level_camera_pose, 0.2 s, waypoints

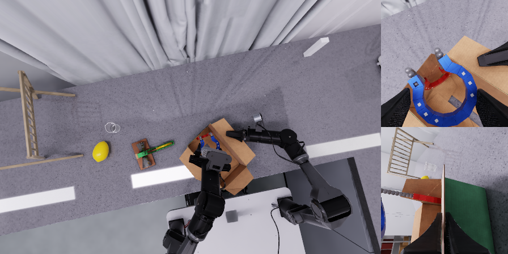R 166 752 32, -96 26 10, 28 93 25, 3. L 71 664 -31, 6 76 65, 96 12 -24, 76. Camera 867, 0 100 8, 100 0 0
R541688258404526510528593525003 L518666242506576565596512476076

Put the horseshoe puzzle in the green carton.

R541690256403525506526594524000 L515674243500581559597514481065
